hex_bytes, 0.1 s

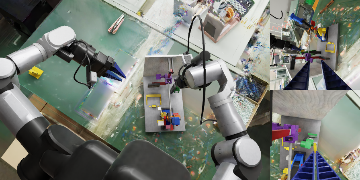R 230 940 304, -5 97 25, 98 0 19, 6. L -56 874 306, 77 47 -43, -58 80 -16, 29. Camera 1130, 0 96 28, 100 0 0

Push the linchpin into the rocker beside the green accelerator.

7F880980D7FB7FB7FDFFF800800800800800800B6A
